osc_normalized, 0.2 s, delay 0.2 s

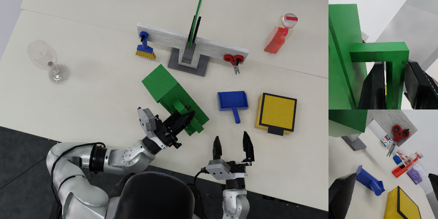R 254 -139 110, 96 28 0, 20 -68 71, 80. L 271 -13 204, 79 -57 23, -57 -52 64, 18. Camera 74 -2 940, 25 6 -97, 24 -97 0

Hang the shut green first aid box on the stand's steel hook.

[0.000, 0.000, 0.000, 0.000, 0.000, 0.000, -1.00, 0.077, 0.056, -0.001, -0.153, 0.118, 0.107, 1.00]
